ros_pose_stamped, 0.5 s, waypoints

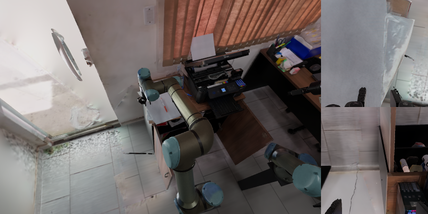R 377 -356 302, 49 3 -87, -2 100 2, 88. L 667 516 96, 0 0 -100, -21 98 0, 32. Camera -13 610 1103, 52 -15 -84, -26 -96 1
right_pose: {position: {x: 0.3774, y: -0.3558, z: 0.3023}, orientation: {x: -0.009, y: 0.968, z: 0.011, w: 0.252}}
right_gripper: {position: 0.0876}
left_pose: {position: {x: 0.6671, y: 0.5155, z: 0.0956}, orientation: {x: -0.104, y: 0.995, z: -0.001, w: 0.000}}
left_gripper: {position: 0.0316}

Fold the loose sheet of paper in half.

left_pose: {position: {x: 0.6662, y: 0.5231, z: 0.0553}, orientation: {x: -0.104, y: 0.995, z: -0.001, w: 0.001}}
left_gripper: {position: 0.0320}
